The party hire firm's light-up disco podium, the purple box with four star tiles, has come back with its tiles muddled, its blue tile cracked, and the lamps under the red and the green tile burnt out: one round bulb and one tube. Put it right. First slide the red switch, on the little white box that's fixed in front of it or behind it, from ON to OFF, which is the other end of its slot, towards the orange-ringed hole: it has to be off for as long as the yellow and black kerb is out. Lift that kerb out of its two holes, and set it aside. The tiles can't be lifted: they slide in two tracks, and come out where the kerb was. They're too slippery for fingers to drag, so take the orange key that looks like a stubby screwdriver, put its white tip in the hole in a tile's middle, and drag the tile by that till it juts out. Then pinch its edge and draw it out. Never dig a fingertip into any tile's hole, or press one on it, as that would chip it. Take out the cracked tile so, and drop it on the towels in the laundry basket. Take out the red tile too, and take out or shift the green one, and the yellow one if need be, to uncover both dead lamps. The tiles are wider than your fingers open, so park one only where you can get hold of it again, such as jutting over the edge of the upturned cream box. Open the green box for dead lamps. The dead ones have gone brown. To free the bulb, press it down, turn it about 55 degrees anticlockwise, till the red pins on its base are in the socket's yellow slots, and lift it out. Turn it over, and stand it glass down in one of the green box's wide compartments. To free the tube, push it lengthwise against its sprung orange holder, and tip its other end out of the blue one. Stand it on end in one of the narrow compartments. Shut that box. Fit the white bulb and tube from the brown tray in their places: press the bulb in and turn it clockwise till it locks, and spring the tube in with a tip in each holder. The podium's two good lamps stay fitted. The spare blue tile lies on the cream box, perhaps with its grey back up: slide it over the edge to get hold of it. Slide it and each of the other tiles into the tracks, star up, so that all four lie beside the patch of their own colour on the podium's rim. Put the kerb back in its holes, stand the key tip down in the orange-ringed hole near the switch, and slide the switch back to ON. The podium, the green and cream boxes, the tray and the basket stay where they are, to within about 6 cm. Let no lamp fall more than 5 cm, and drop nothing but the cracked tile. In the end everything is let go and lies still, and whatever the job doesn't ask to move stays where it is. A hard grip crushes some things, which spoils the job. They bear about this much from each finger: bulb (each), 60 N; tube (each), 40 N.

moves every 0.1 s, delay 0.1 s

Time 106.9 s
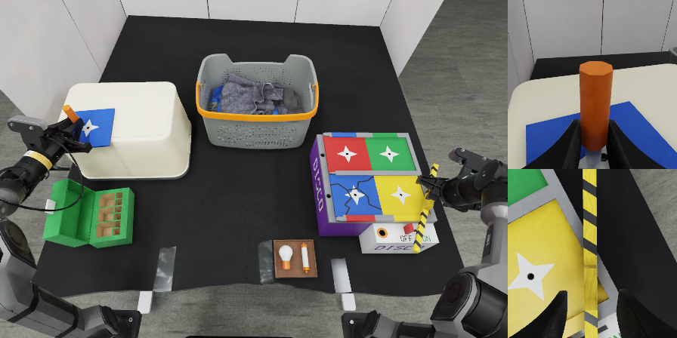C560 R617669331511596526588503453035 L389651377522513597597502477018

hold
hold
R491495503502496499500 L500495500
R483490506505493498500 L500490500
R464481514509484497500 L507480502501501502490
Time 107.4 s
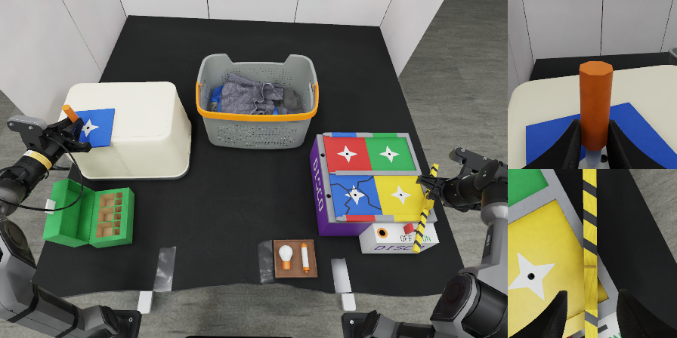C560 R617668331512595527588503453035 L389650377523513596597502477018

R447476522512476497500 L513470504502502503490
R435473527514470497500 L536470510503508506490
R429472529515468497500 L558476516504514508490
R425474526515467497500 L574486517504518509490
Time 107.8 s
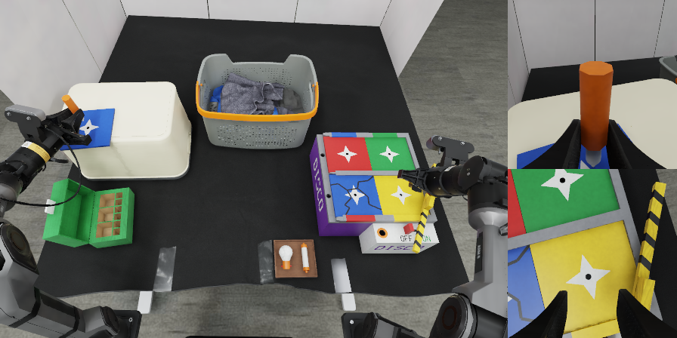C560 R601660339507591541598502478035 L395643379528511595596505471018

R424475523515467498500 L579492514504520510490
R422475519514467498500 L580495509505520510490
R421476516514468499500 L581497505505520509490
R419477512514468500500 L582501500504520508490
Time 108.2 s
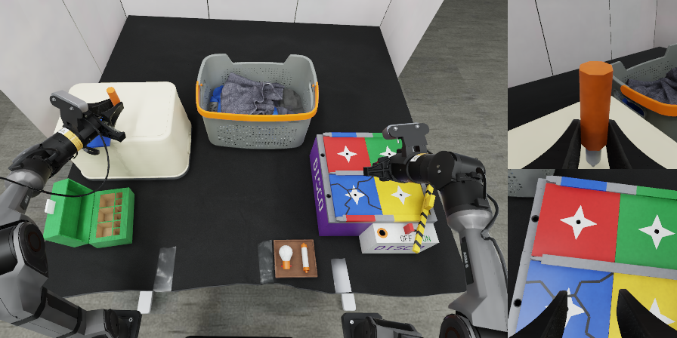C560 R575652347491584554599500516035 L422640382548510587586515451018

R418478509514469500500 L582504496504520508490
R417481505513469500500 L582508491504520507490
R416484503511470501500 L581511487503520507490
R416490499510471501500 L579513482503520506490
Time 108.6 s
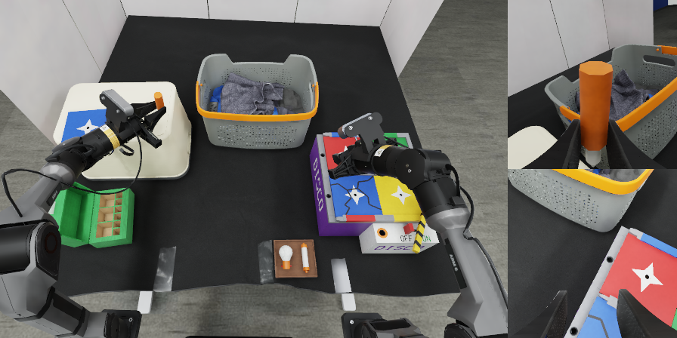C560 R548645349472576559586494550035 L449641379567511574570523433018

R416493496509472501500 L578514478502520506490
R418497493508473501500 L576517473502520506490
R419500492507474502500 L575520470502520505490
R435505493504480501500 L572523465501520505490
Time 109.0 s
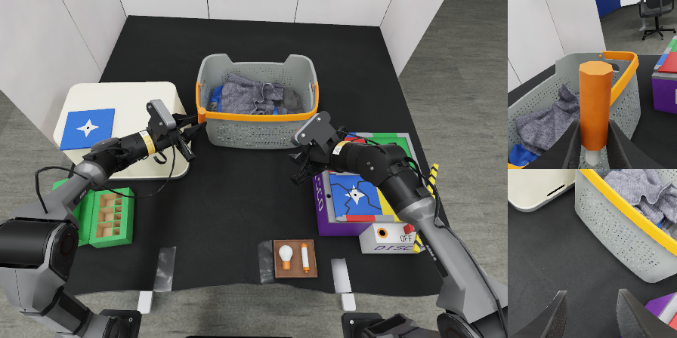C560 R521642348453571553566488574035 L475646371581513557552528419018

R450509495502486501500 L569525461500520505490
R471508499501492500500 L561526460499518505490
R485505501501496501500 L554527461499516505490
R492503502 L536522471499511504490
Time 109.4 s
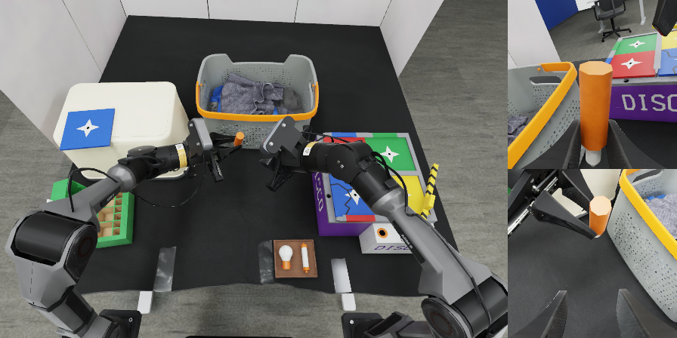C560 R507644346446570546553486584035 L496652358591517537531531410018

R494502502 L521517481499507503490
R495502501 L510511490499503502490
R495503501 L503507495
R496503501 L501505496
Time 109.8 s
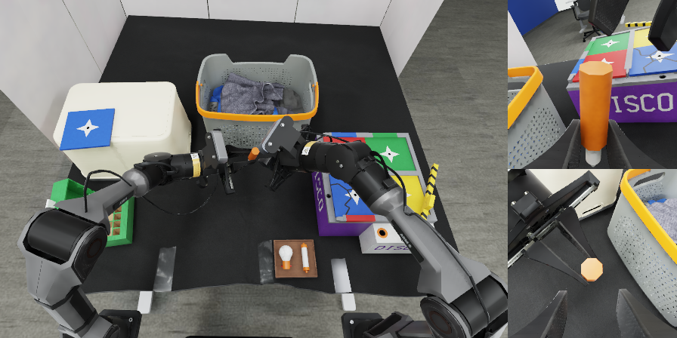C560 R506644347445569547553485584035 L503656352593520530523531408018

R497503500 L501505497
R498502500 L501505497
L501505497
L501504497
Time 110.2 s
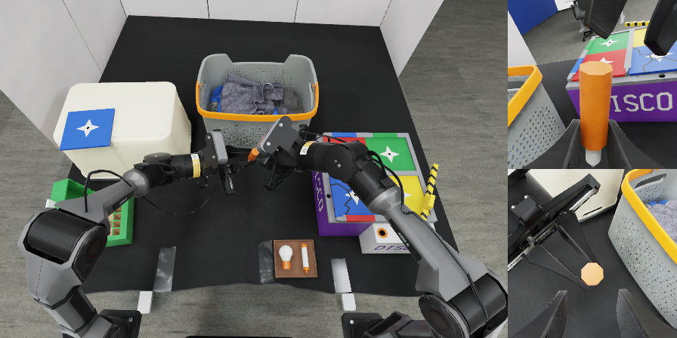C560 R505644347444569547552486584035 L503657351593520530523531408018

L501502498
hold
hold
hold
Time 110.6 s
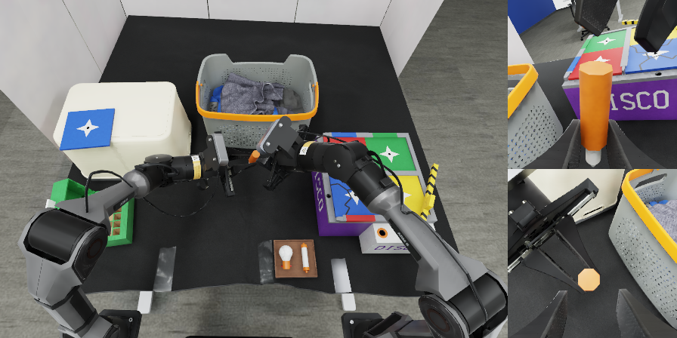C560 R505644347444569547552486584035 L504658351593521529522531407018

hold
R497504501
R495508503
R492512506
R491512507
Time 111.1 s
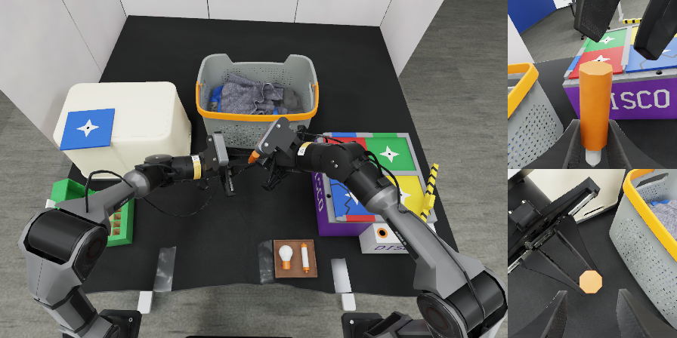C560 R504646347444569546552486584035 L504658351593521529522531407018

R491510507500501500500
R492508505
R494505504
R495505505
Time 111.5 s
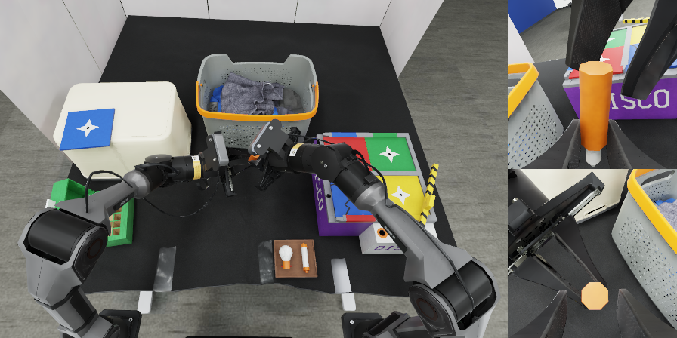C560 R501650349444569546552486584035 L504658351593521529522531407018

R496505505
R496505505
R496503505500501501500
R498500504
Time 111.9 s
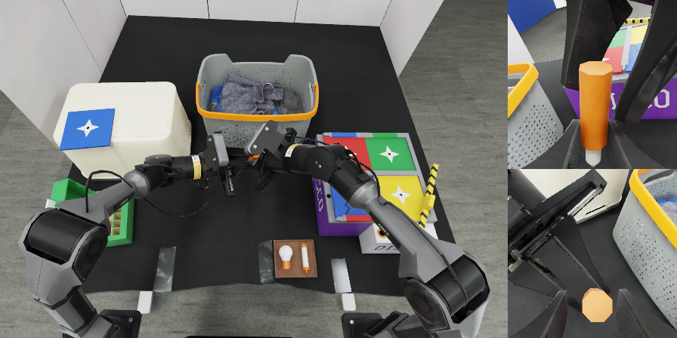C560 R499652350444569546552486584035 L504658351593521529522531407018

R499498502
R500496501
R500496501
R500496501
R500496501
R500497501501501501464
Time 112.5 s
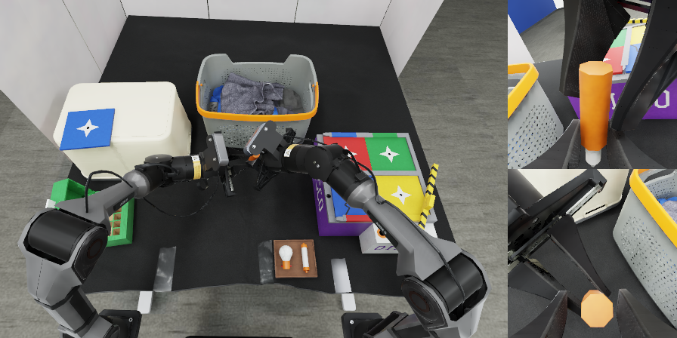C560 R499653351444569546553486584035 L504658351593521529522531407018

R500497501501501501464
R500497501501500501480
R499498500500500501483
R499498500500500500483
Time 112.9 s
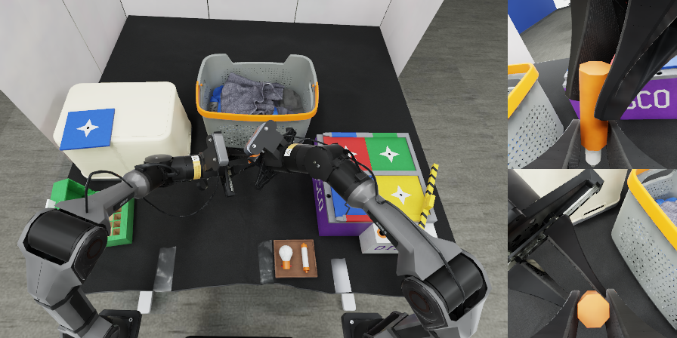C560 R499653351444569547553486584017 L504658351593521529522531408018

R499498500500500500483
R500498500
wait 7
L500501500500500500522
L500501500500500500522
L500501500500500500515
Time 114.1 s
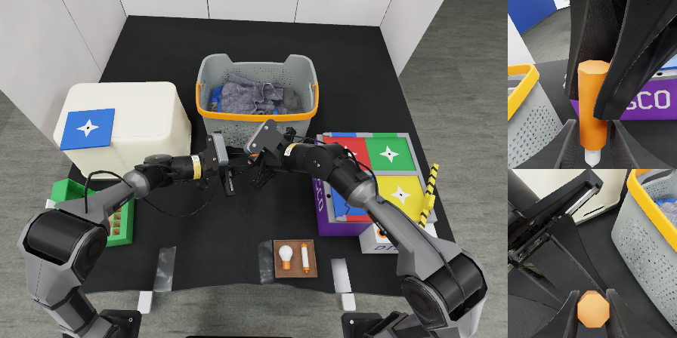C560 R499652351444569547553486583017 L504658351593521530522531408030

R501503499
R501503499
R501503499
R501502499
R501502499
R501502499 L500501500
R501502500 L493499498
L486497497
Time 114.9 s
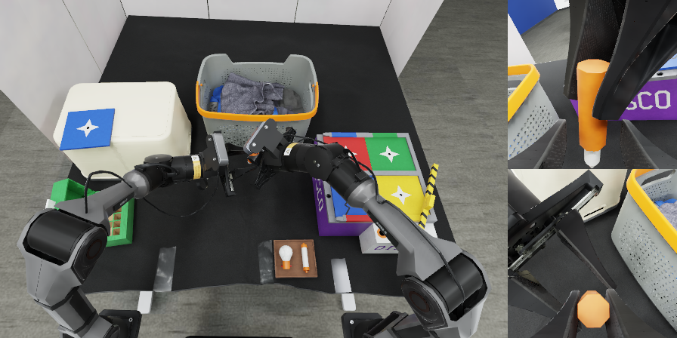C560 R499652351444569547553487583017 L504658351593521530522531408038

L475493492
L467489488
R511501502499504500490 L474490489
R522501504497508500490 L484493491
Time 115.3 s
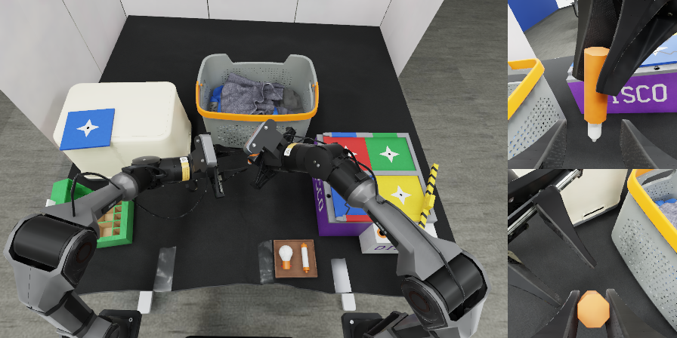C560 R499653351444569546553486584017 L496657349593521530523531408038

R544502506494516500490 L501494498506503500491
R563503509491523499490 L513493502511505500491
R576507506489528499490 L534497508526509501494
R581509503488530499490 L554502512537513501500
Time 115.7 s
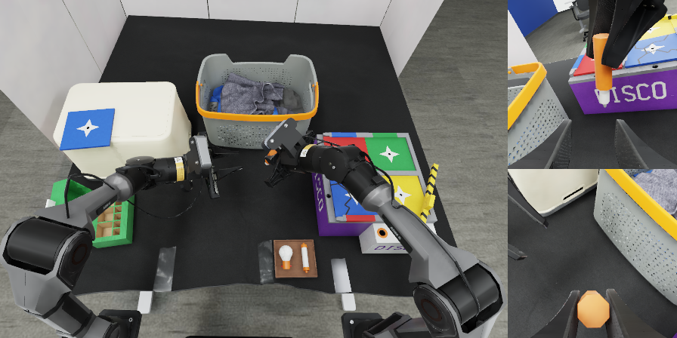C560 R513654353453572551567492574017 L496656349594519529520538410030

R582511497488532499490 L566511510545513502500
R582511493488533499490 L570516507547512502500
R581511487489534499490 L571521501548510502500
R581511483490535499490 L570524497548508502500
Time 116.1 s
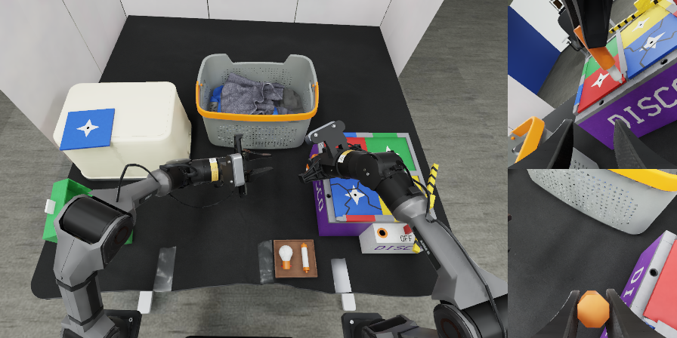C560 R540657351473580554589499546017 L518663350598509520506576435029

R576512479491534499490 L568529491547506502500
R572512476492533500490 L566532487546504502500
R552514481494525500490 L553531484538502502500
R534516487496516500490 L541528484531501502500
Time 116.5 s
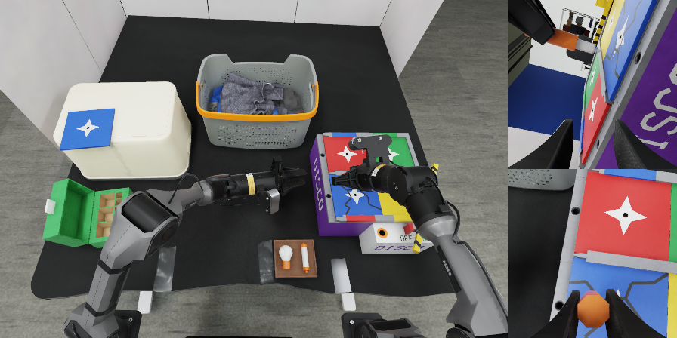C560 R565662344493585552599502510017 L540677346599504514499598480029

R517514494498508499490 L523515490519500500500
R508510499500504499490 L511503496511500499500
R504503502 L504494501505500498500
R503499503 L501491503503500497500
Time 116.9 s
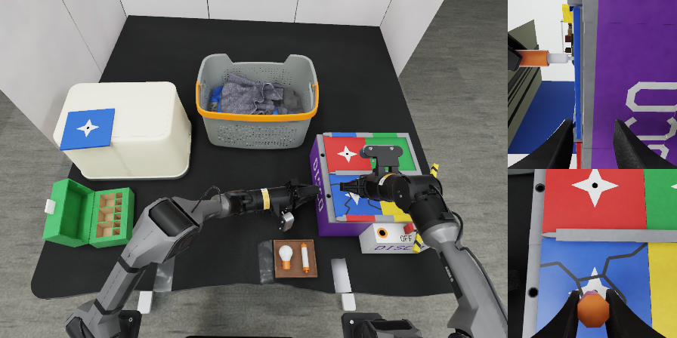C560 R570667340498587549600502501017 L548686341599504513496600501029

R503498503 L500491503502501497500
R503498503 L500492502
R502498503 L500493502
R502498503 L500493501
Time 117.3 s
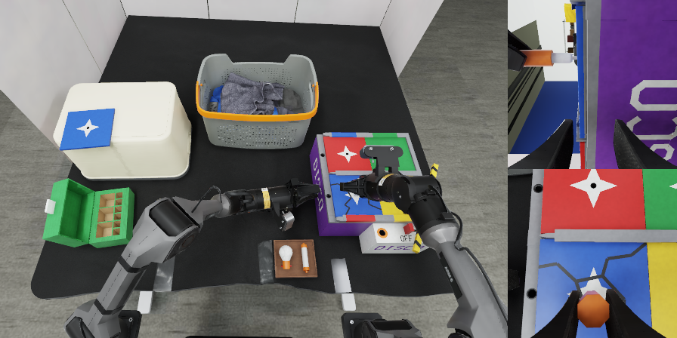C560 R571667340498587549600502500017 L549685341599502513497600502029

R502499502 L500494501
R502499501 L499497501
hold
hold
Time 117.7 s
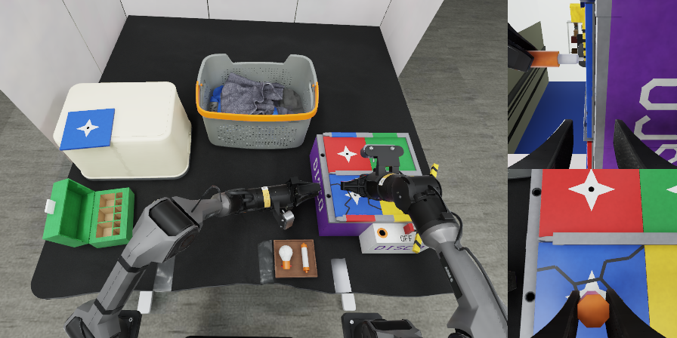C560 R571666341499587550600501499017 L549683342599500513499600503029

hold
hold
R501501500 L504499501
R501502500502500500490 L507498503499499500500
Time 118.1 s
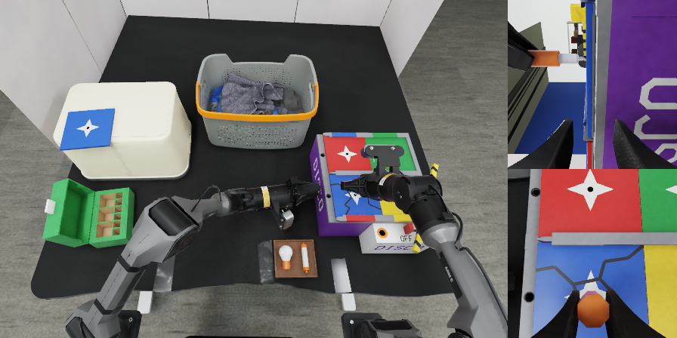C560 R571666341499587550600501499017 L549683342599500512499600503029

R501502500 L506499503
L503502502
L502504501
L502505501
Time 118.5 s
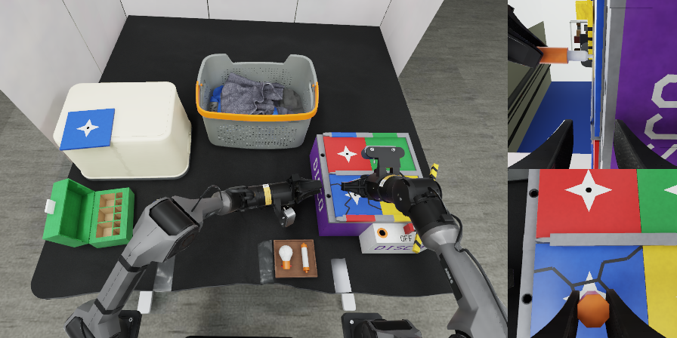C560 R572667341499586551600501499017 L550682343599499513501600503029

R500503499 L502504500
R500506499 L501504500
R499505500 L501503500
R499503500 L501502500
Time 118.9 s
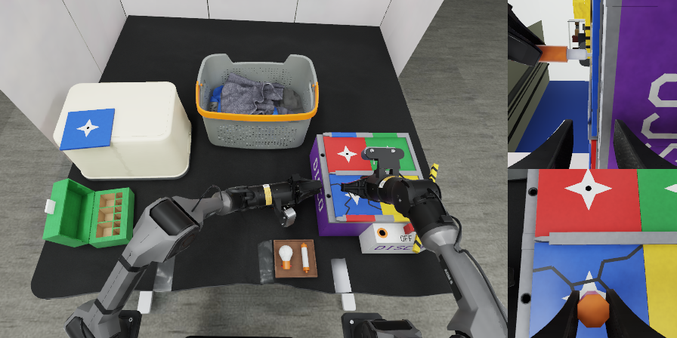C560 R572668341499586552600501499017 L550682343599500513500600502029

R496503500
R493504499
R484504499
R477503499
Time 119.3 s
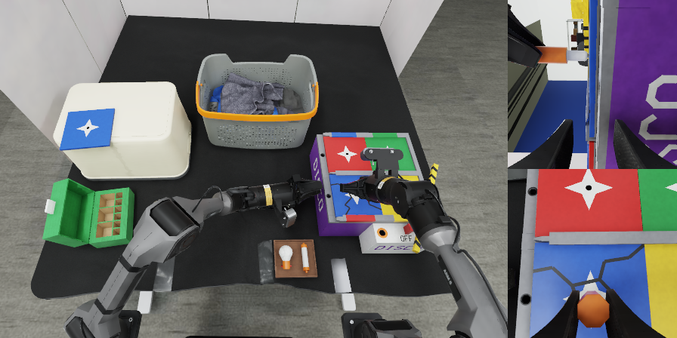C560 R571668341500585552600501499017 L550683343599501513499600502029

R468502499
R463503499498500501490
R465504499
R468504499
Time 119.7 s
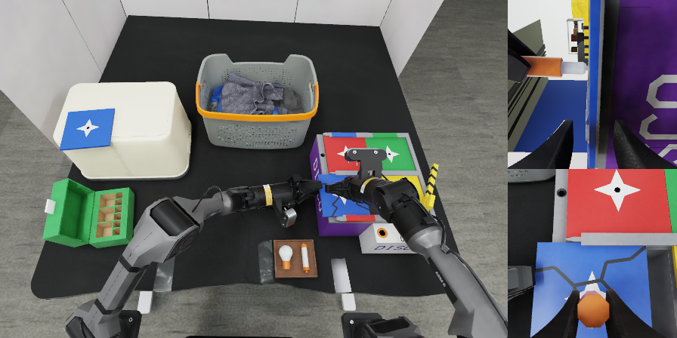C560 R561668341499585553600501500017 L550683343599501513499600502029

R479503499
R488503500
R496499500
R499496500
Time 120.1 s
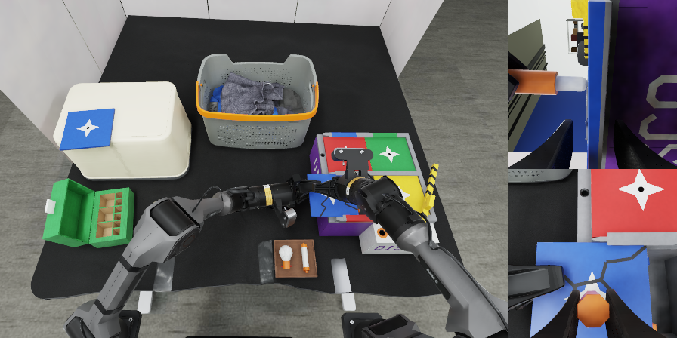C560 R555668341499585553600502499017 L550683343599501513499600502029

R500487500
R501480499
R500483499 L500500500500500500472
R500489498 L500500500500500500472
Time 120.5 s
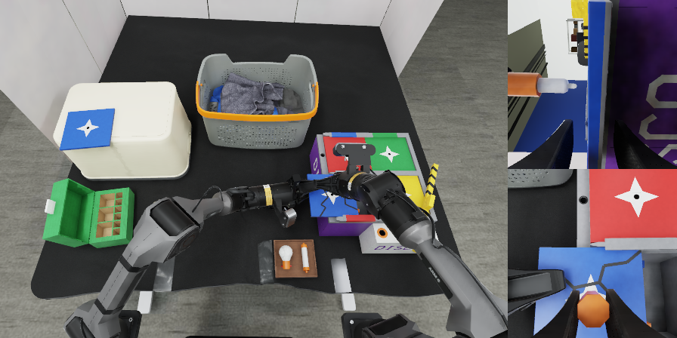C560 R555664342500585552600501498017 L550683343599501513499600502022

R499495497 L500500500500500500487
R499497497 L500500500500500500494
R499498498 L500500500500500500494
R499498498 L500500500500500500494
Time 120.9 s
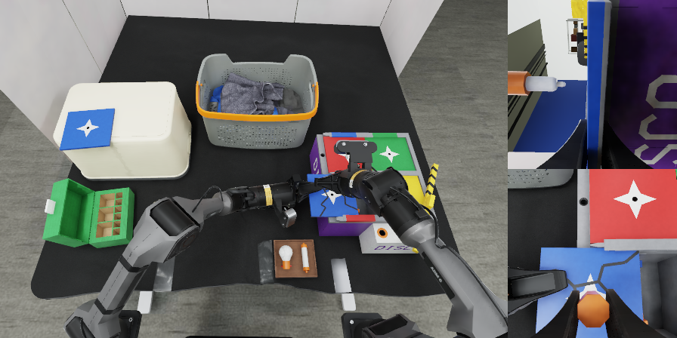C560 R555662341500586552600501499017 L550683343599501513499600502007

R499498499
R499498499
R499498499
hold
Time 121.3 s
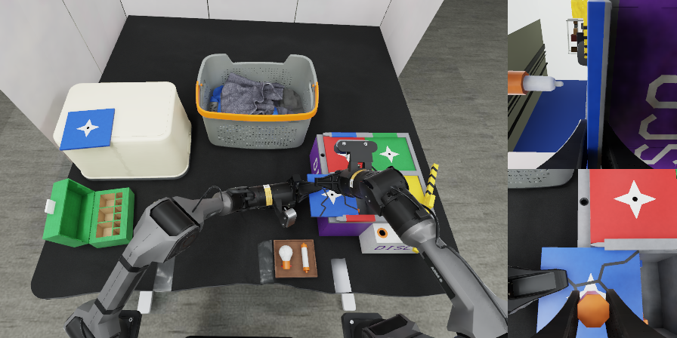C560 R555662341500586551600501499017 L550683343599501513499600502007

hold
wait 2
L494499500
L488498501501500500494
L478499500
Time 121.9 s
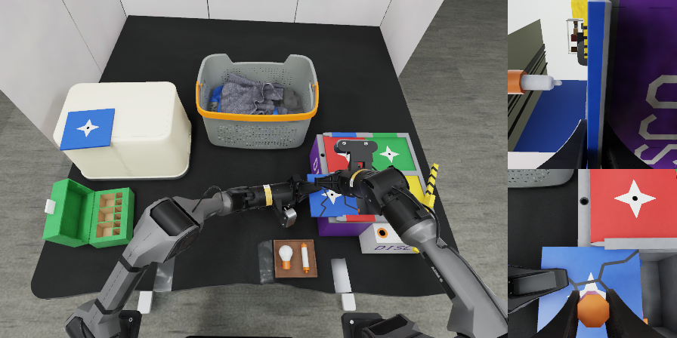C560 R555662341500586551600501499017 L550683343599501513499600502007

L471500498
L468500498501499500494
L469500498
L478499498
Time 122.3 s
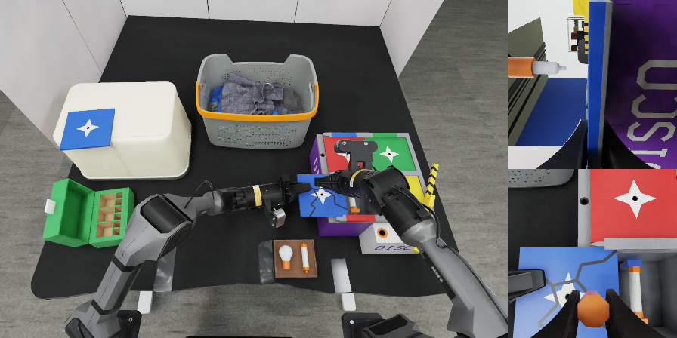C560 R555662341500586551600501499017 L542683343599500514499600501007

L485498498
L484494498501501503494
L481490498501501505494
L479488499500501506494
